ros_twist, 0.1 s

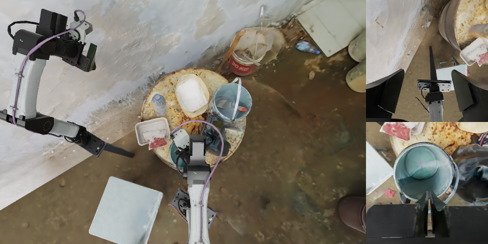R 194 -168 242, 26 45 -85, 91 -40 6, 4. L 277 357 401, 45 1 -89, 2 -100 0, 87. Camera 113 -195 1194, 19 12 -98, 51 -86 -1

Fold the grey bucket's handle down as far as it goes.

right_twist: {linear: {x: 0.013, y: -0.087, z: -0.033}, angular: {x: 0.50, y: 0.11, z: 0.01}}
right_gripper: {position: 0.002}
left_twist: {linear: {x: 0.000, y: 0.000, z: 0.000}, angular: {x: 0.00, y: 0.00, z: 0.00}}
left_gripper: {position: 0.087}
